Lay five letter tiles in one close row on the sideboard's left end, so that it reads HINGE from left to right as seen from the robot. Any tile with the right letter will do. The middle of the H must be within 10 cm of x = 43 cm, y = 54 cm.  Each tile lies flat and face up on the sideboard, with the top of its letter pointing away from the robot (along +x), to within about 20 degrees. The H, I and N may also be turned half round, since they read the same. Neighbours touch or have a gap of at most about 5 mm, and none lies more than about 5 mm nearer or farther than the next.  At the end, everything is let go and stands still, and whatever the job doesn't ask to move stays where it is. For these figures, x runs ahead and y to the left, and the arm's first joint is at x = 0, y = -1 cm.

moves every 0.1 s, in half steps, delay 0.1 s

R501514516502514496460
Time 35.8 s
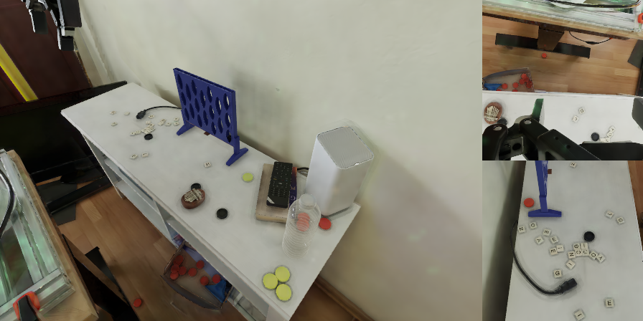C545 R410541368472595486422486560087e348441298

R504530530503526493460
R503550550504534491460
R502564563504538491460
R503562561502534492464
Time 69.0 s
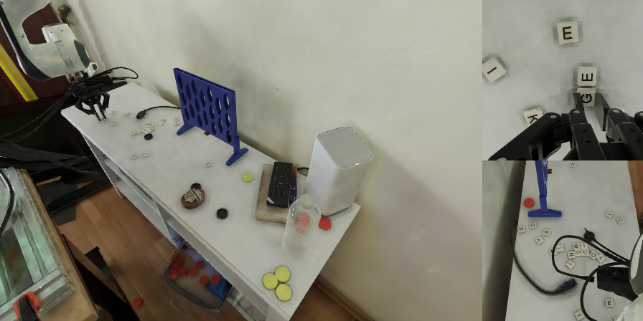C545 R348643463500600500429500429017e377491392

hold
R501498498500500500514
R501498498500500500510
R501498498500500500510
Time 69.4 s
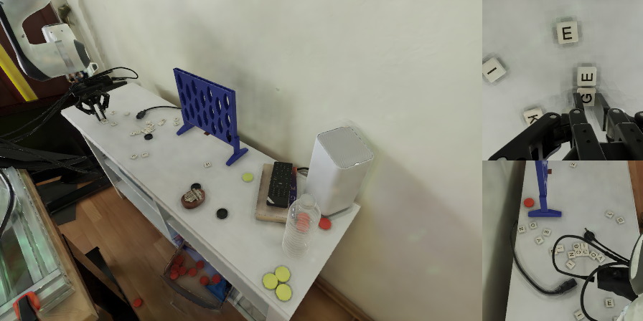C545 R348643463500600500429500430025e377491392

hold
hold
hold
hold
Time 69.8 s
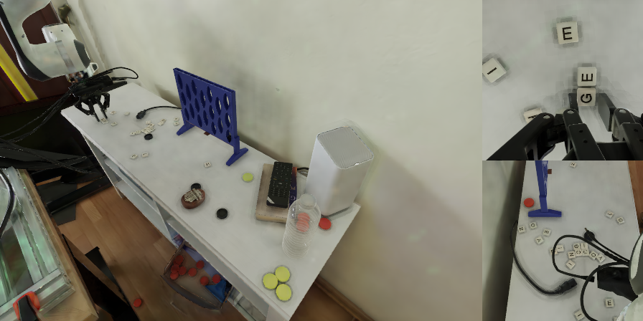C545 R349643463500600500429500430026e377490392

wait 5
R501478498
R503458497501504503500
R527436493503508503500
R553420485506514507500
R575430475505514509500
R589448468504516511500
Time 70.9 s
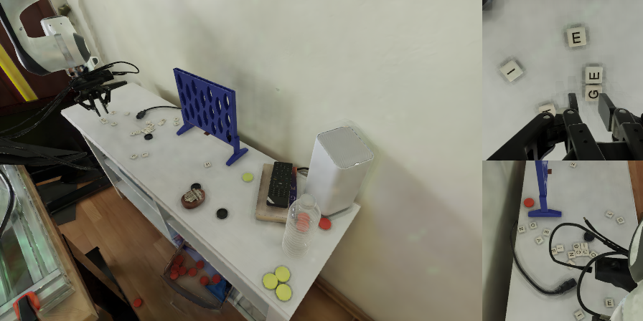C545 R355635464500600504426502433026e380485389

R588464466502514510500
R584480466502510510500
R580488470502508510500
R578490474502508510500
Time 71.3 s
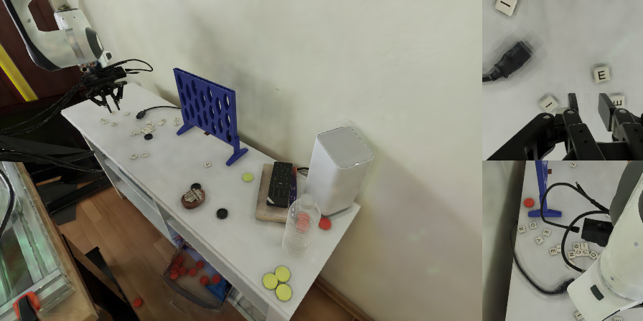C545 R370632460498600506421502439026e388480384

R582492476504508511500
R585492477505508509500
R584492479505508509500
R586496480505510509474
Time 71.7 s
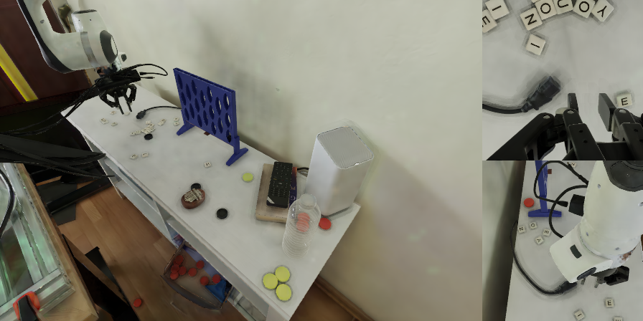C545 R384632457495599509418501443026e396479380

R581498482506510507474
R571498484506508507478
R557506486506508507488
R544510491506506507500
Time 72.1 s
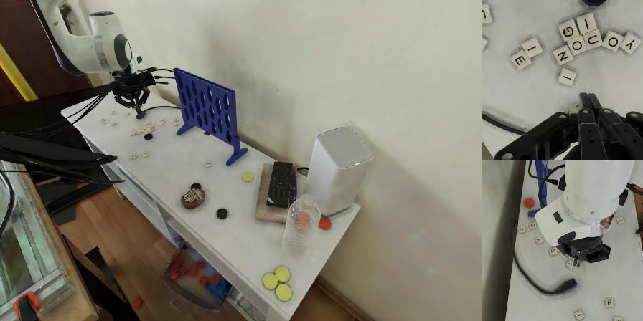C545 R397632454494599512414501448000e402479377

R534516493504506506500
R526518496504504506500
R515518500504502506500
R507522503504502506500
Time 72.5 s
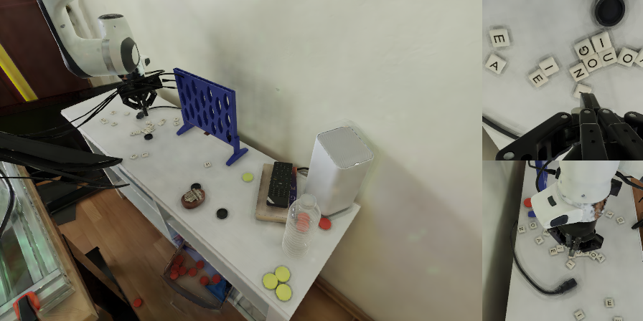C545 R402633453494599514413502451000e405480375

R502526505504504506500
R500528504504504506500
R499530506504506506500
R501530507504506506500
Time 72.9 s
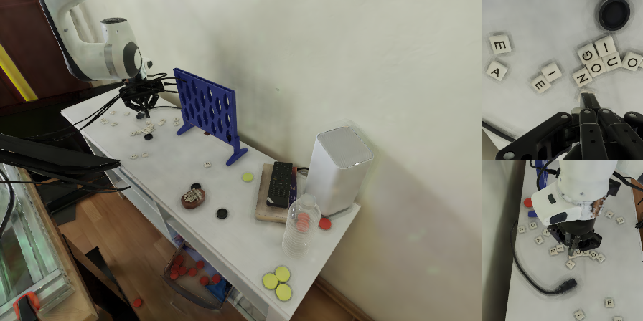C545 R403635452493598516412501453000e406481375

R500526509504506506500
R500520509502504505500
R499516511
R499512513
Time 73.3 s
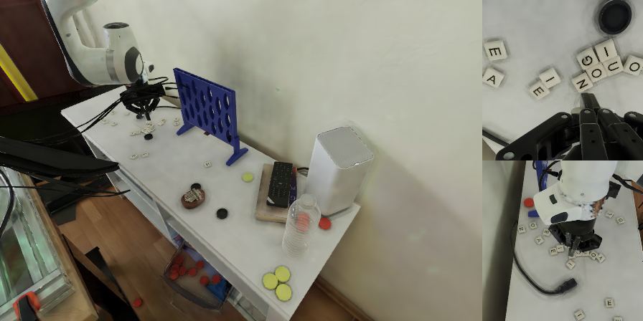C545 R403637452492598517411501454000e406483376

R500510513
R500510513
R499510513
R498508510
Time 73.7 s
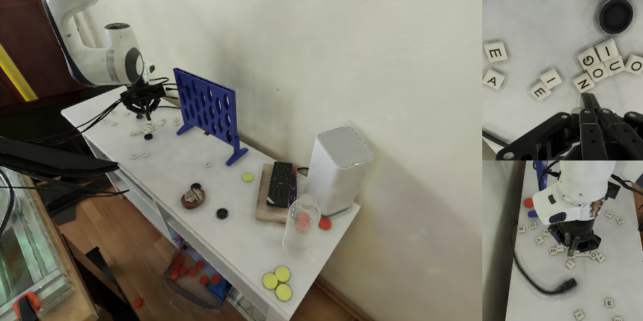C545 R403638452492598517410500456000e407484376

R497506507
R497502503
hold
hold
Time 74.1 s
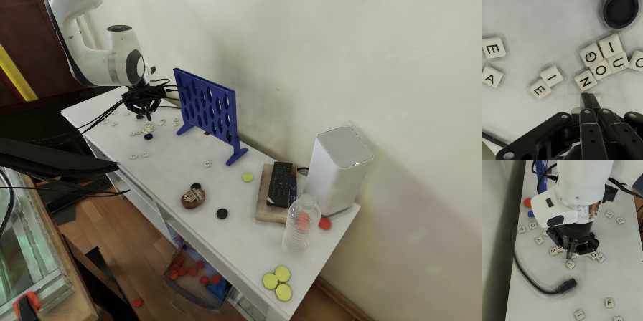C545 R402639454491598518411500455000e407485377

R502496496
R502498496
R502498496
R500498496
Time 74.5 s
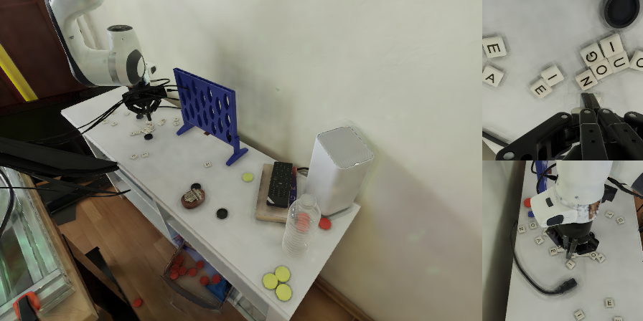C545 R402639453490598518411499455000e407485376

R499498497
R499498497
R499498497
R500498496
R500498496
R500498496
R500498496
R500498496
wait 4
R503502495
R503508488
R502512486
R503512488
R505512494
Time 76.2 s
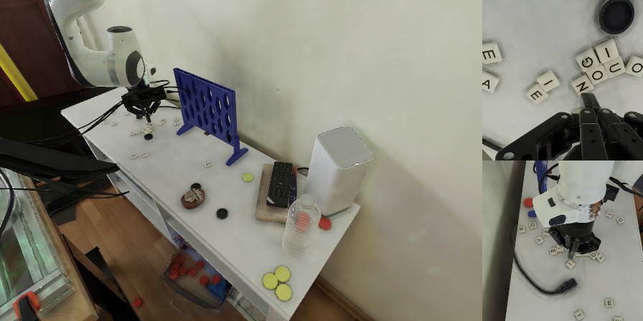C545 R402640451490598516411499455000e407485376

R504514500
R503514503
R502516505
R499516506
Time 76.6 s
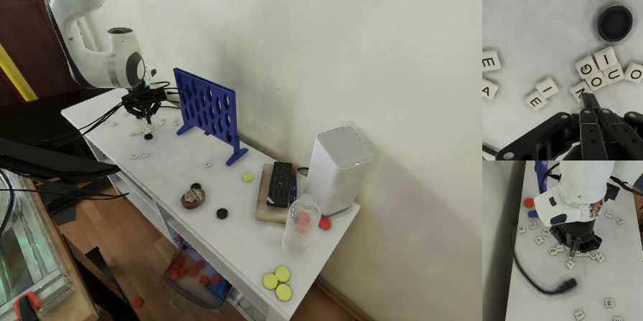C545 R403640450490598516410498455000e408485376

R499518506
R498520508
R498520508
R498520508
R499518511
R499518511
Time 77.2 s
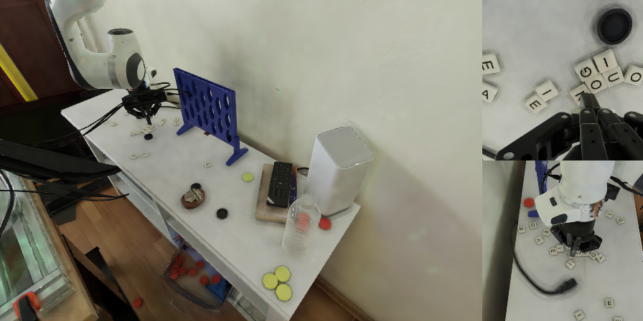C545 R403641450490598516410498456000e408485376

R499516511
R499516511
R499516511
R500512509
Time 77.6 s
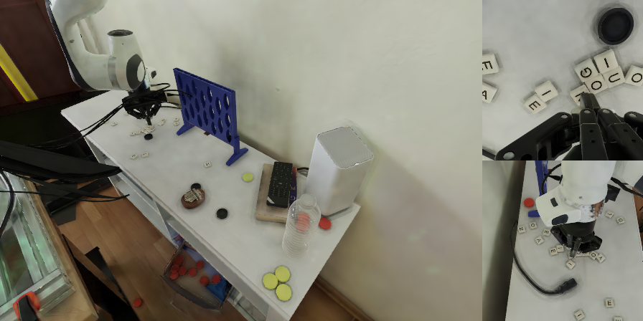C545 R403642450490598517411499455000e407486377

R502508510
R504502506
R503502503
hold
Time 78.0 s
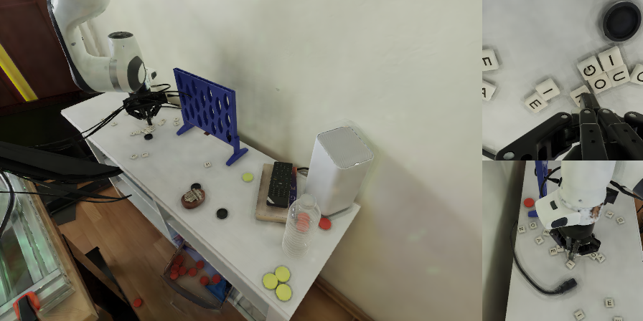C545 R403643451491598518411500455000e407487378

hold
hold
hold
hold
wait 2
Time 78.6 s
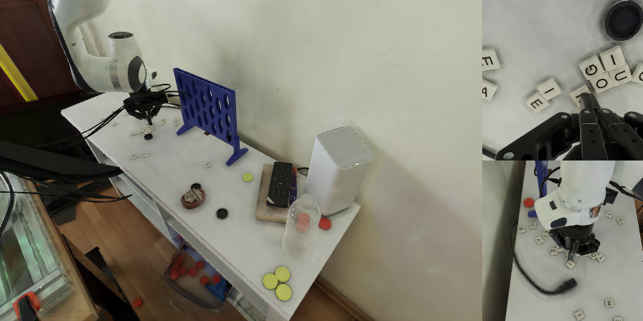C545 R403643452491598518411500455000e407488378

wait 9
R500504500
R502506501
R502510501
R503510503
R505508504
R506508505
R508506506
R511506509
R512504512
R513502515
R514502517
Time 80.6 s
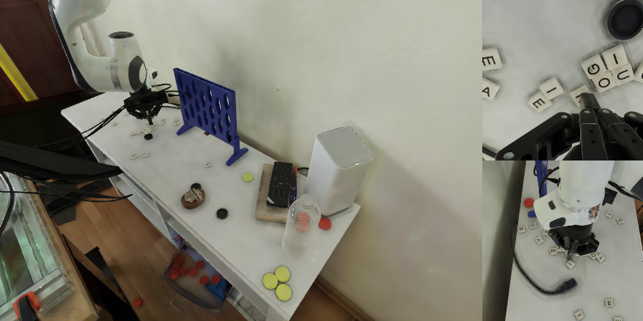C545 R404643452491598518411500455000e407488378

R511502514
R508502512
R505502509
R504500506
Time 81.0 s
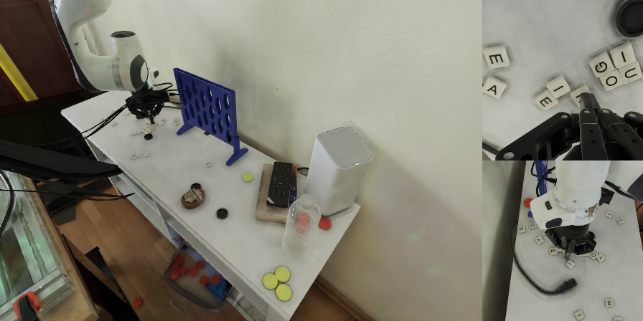C545 R405643453492598518410501456000e407488378

R500500500500500500500
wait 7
R500496500
R500492500
R500486500
R500480500
R497472503
R493464506499498502500
R493464506
R494466504
R498468504
R502468501
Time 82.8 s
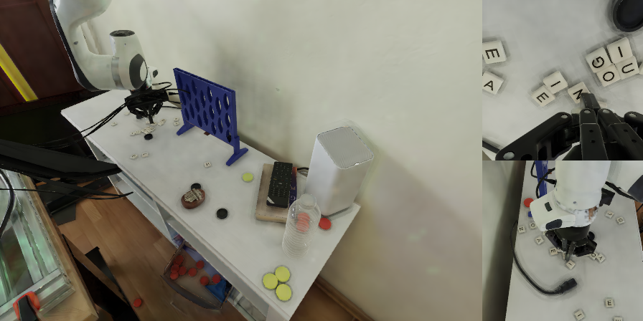C545 R403642454491598517411500455000e407488378

R504468502
R504468502
R502472501
R501478498
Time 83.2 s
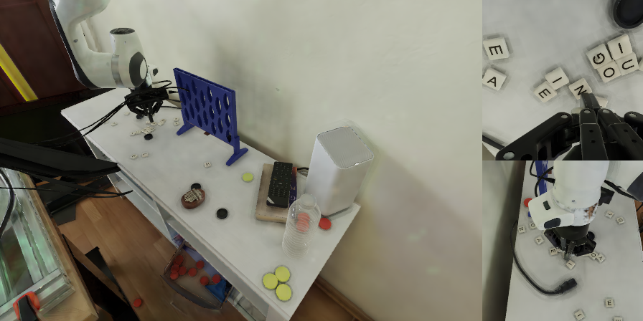C545 R404640455491598518411500455000e408487377

R498490495
R496498494
R495504496
R496504498
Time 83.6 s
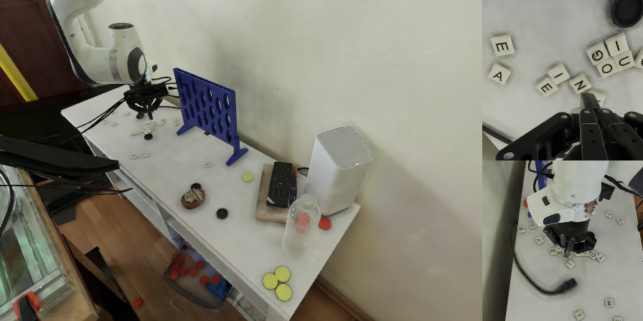C545 R404638454491598517411500455000e407485376

hold
R500502504
R502502505
R502502505
R502502505
R502502505
R502502505
R502502505
R502502505
R500502504
R501502503
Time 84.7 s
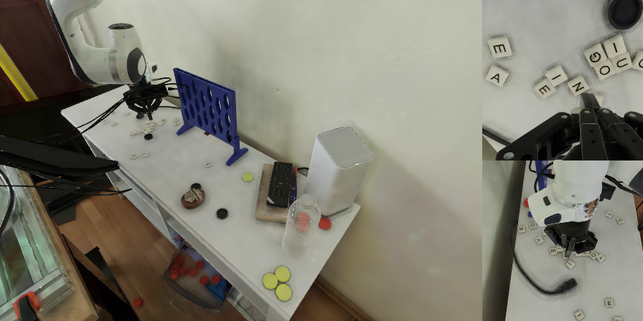C545 R404638454491598517411500455000e407485376

hold
hold
R486502507496488498528
R472500509494474495528
R449500516490462493524
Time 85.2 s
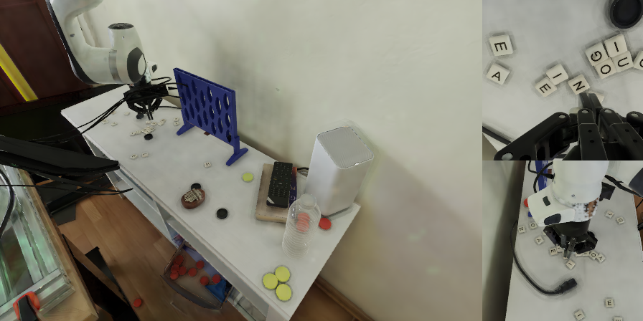C545 R403638454491598517413500451013e407485377

R434502520486456492515
R447502515488466492505
R488504503487464490500
R527508490488462488500
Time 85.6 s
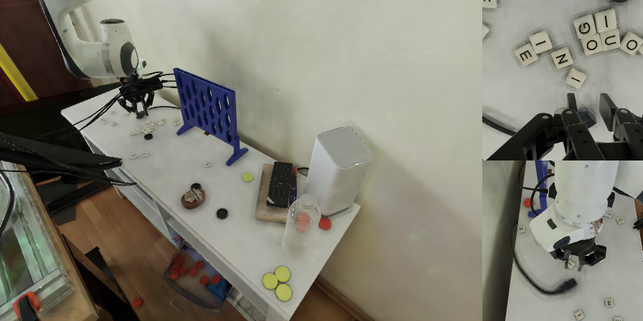C545 R394637457490599511423499436028e404485378

R540508485490470489500
R544508485492472490500
R541510483491474491500
R538510484491476491500
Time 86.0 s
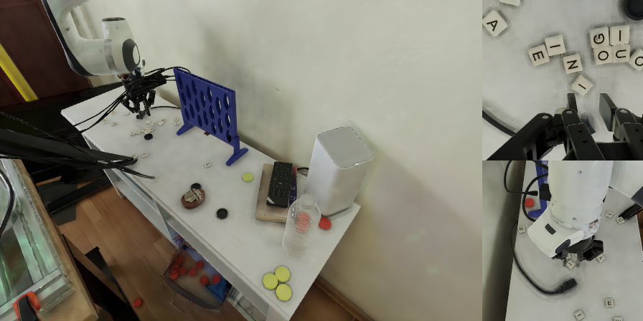C545 R399637456494600506434500425028e404485378

R533508486493478492500
R525506489494482493500
R522508490493482492500
R522512490493480492500
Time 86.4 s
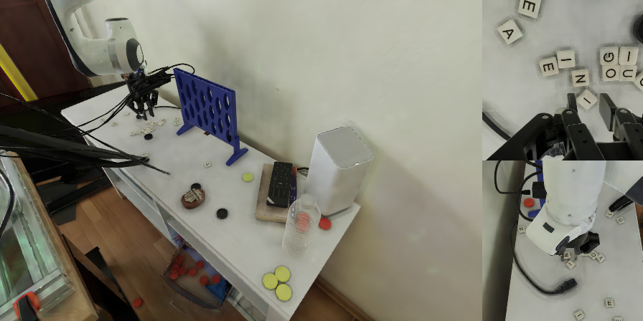C545 R402638454495600504441500419028e405485378

R524514491493478492500
R524516491493478490500
R521514492493484492500
R517510492494490493500
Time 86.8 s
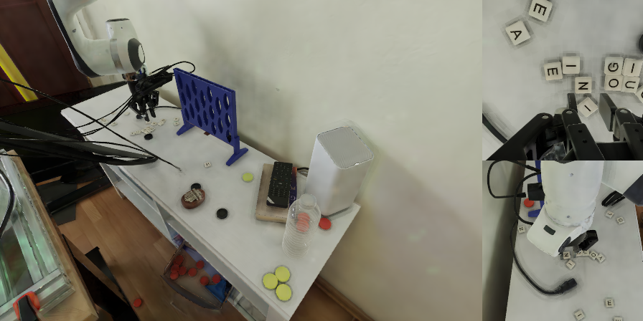C545 R404639454497600502449500414028e405486378

R514508493496494494500
R513506495496496494500
R511506494496496494500
R511506494495498496500
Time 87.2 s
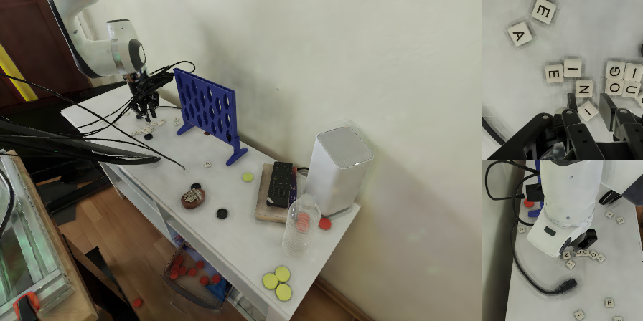C545 R405639454498600501450500413028e406486378

R509504495
R505504498
hold
hold
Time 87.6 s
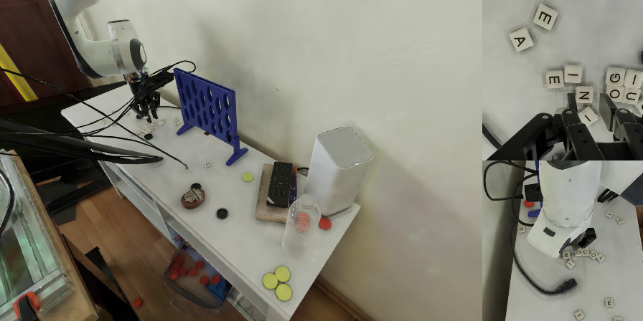C545 R406640453500600499451499413028e406487378

hold
hold
hold
hold
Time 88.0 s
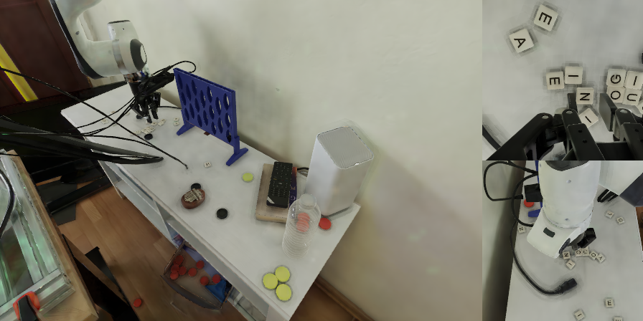C545 R406640453500600499451499413028e406487378

R497504501
R497510501
R497510501
R499512502
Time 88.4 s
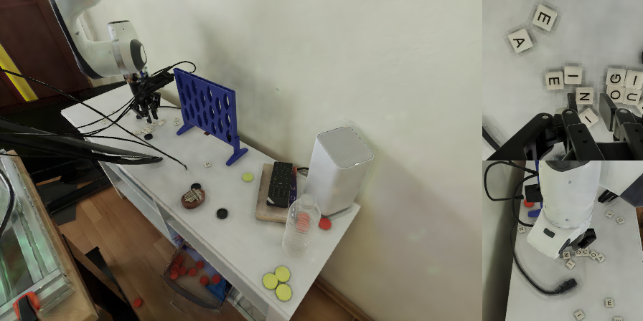C545 R405641453500600499451499413028e406488379

R499514502
R501512503
R501512503
R501510503
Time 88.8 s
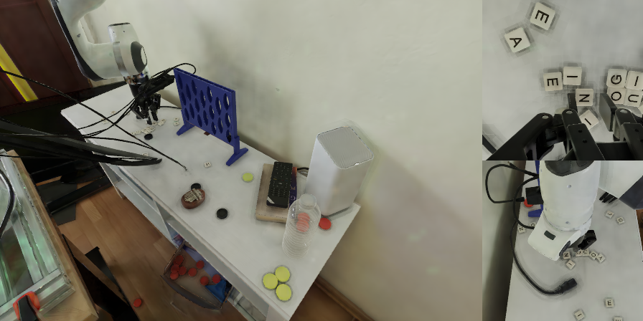C545 R405642453499600499451499413028e406489379

R501508503
R501506503
R501506503
R501504503
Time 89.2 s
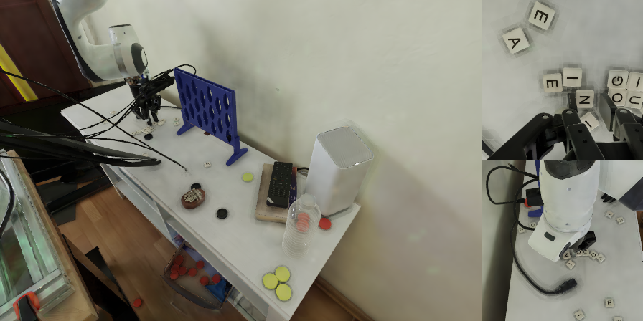C545 R405643453500600498451498413028e406489380

R501502503
R500502504
R500502504
hold
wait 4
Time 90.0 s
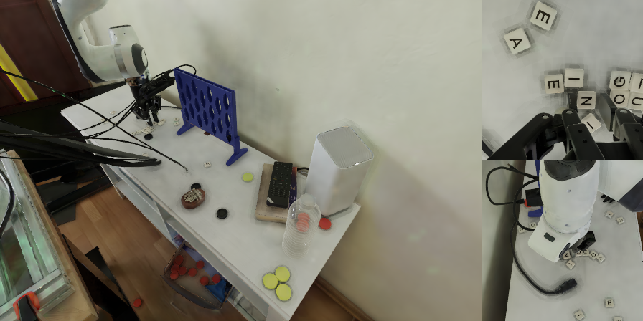C545 R406643453500600499451499413028e406490380

hold
R500498500502498501472
R500498500500498500472
R499498497500498500476
